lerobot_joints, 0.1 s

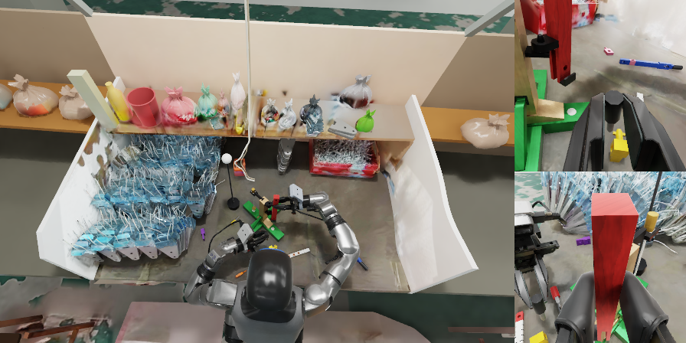R joints -95 -56 75 27 79 6 67, 333 -6 210, -5 97 -25, 100 4 -2, 16. L joints -13 40 -2 -44 -54 46 -16, 241 23 129, 50 -84 -19, -83 -53 18, 14. Camera -134 31 1120, 56 4 -83, 7 -100 1
{"right_j1.pos": -94.8, "right_j2.pos": -55.7, "right_j3.pos": 74.6, "right_j4.pos": 26.9, "right_j5.pos": 78.6, "right_j6.pos": 5.9, "right_j7.pos": 67.3, "right_grip.pos": 20, "left_j1.pos": -12.7, "left_j2.pos": 39.7, "left_j3.pos": -2.1, "left_j4.pos": -43.8, "left_j5.pos": -54.1, "left_j6.pos": 45.9, "left_j7.pos": -16.2, "left_grip.pos": 17}

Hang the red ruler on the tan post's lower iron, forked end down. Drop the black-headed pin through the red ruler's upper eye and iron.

{"right_j1.pos": -92.5, "right_j2.pos": -57.3, "right_j3.pos": 74.1, "right_j4.pos": 24.4, "right_j5.pos": 78.7, "right_j6.pos": 2.8, "right_j7.pos": 66.1, "right_grip.pos": 0, "left_j1.pos": -12.7, "left_j2.pos": 39.7, "left_j3.pos": -2.1, "left_j4.pos": -43.8, "left_j5.pos": -54.1, "left_j6.pos": 45.9, "left_j7.pos": -16.2, "left_grip.pos": 0}
